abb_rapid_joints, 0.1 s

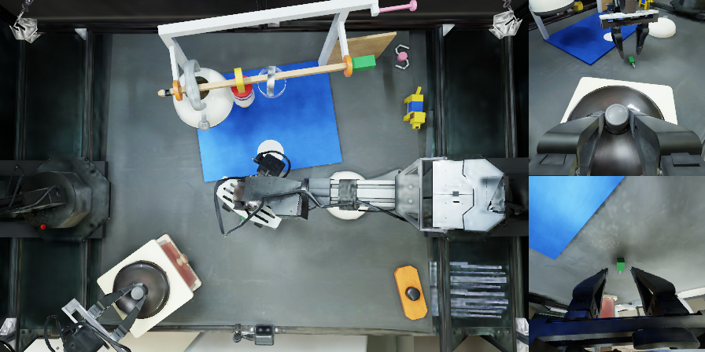R joints -3 32 -7 13 57 113, -35 43 33, -18 12 -97, -52 -85 -1, 42. L joints -76 8 29 47 93 -137, -193 258 141, 61 -60 -51, -71 -71 -2, 24. Camera 3 -10 870, 6 1 -100, 0 -100 -1
T_ROB_R: MoveAbsJ [-2.6,32.0,-6.6,13.1,57.1,113.4], vmax, fine, tool0;
T_ROB_R: g_MoveTo 42.1;
T_ROB_L: MoveAbsJ [-75.8,7.6,28.9,47.4,93.2,-137.1], vmax, fine, tool0;
T_ROB_L: g_MoveTo 24.3;

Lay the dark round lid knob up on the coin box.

T_ROB_R: MoveAbsJ [-2.5,33.9,-6.5,13.7,55.9,113.0], vmax, fine, tool0;
T_ROB_R: g_MoveTo 42.9;
T_ROB_L: MoveAbsJ [-75.5,8.3,29.4,47.5,92.6,-137.7], vmax, fine, tool0;
T_ROB_L: g_MoveTo 12.6;
